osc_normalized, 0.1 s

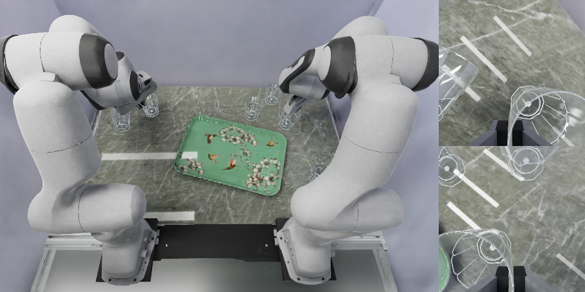R 533 -360 84, -7 7 -99, 65 -75 -10, 4. L 551 340 82, 7 -6 -100, 72 -68 10, 4. Camera -174 12 935, 51 -2 -86, -1 -100 2

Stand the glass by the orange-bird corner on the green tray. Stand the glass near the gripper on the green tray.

[-0.001, 0.004, 0.013, 0.001, -0.003, -0.002, 1.00, 0.000, 0.000, 0.000, 0.000, 0.000, 0.000, 1.00]
